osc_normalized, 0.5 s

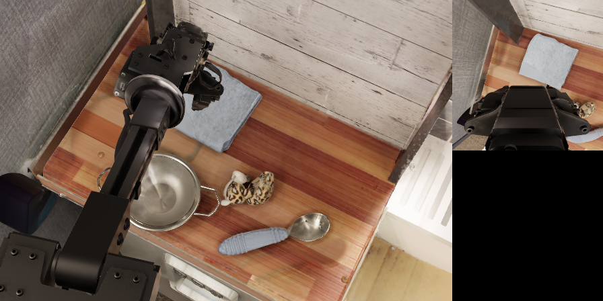R 324 106 125, 15 22 -96, 30 -94 -16, 47. Camera 26 -118 864, 33 18 -93, 47 -88 0

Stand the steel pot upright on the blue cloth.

[-0.045, -0.074, -0.118, 0.080, 0.145, 0.530, -0.78]
